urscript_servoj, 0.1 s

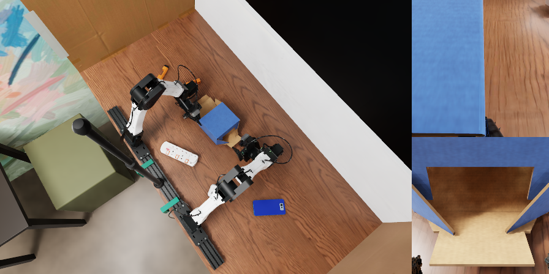R joints 3 135 101 -58 -61 -94, 429 -83 76, -6 86 -51, 100 9 2, 75. L joints 6 117 61 -38 71 95, 332 128 74, 8 -94 -34, -100 -7 -1, 2. Camera 56 -272 1349, 19 24 -95, 81 -59 1
servoj([0.0564, 2.3626, 1.7695, -1.0076, -1.0563, -1.6378]) # right
rq_move(53) # right
servoj([0.1023, 2.0419, 1.0615, -0.6580, 1.2320, 1.6619]) # left
rq_move(249) # left

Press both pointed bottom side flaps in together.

servoj([0.0432, 2.3867, 1.7641, -1.0007, -1.0423, -1.6523]) # right
rq_move(50) # right
servoj([0.1023, 2.0433, 1.0616, -0.6578, 1.2347, 1.6619]) # left
rq_move(255) # left
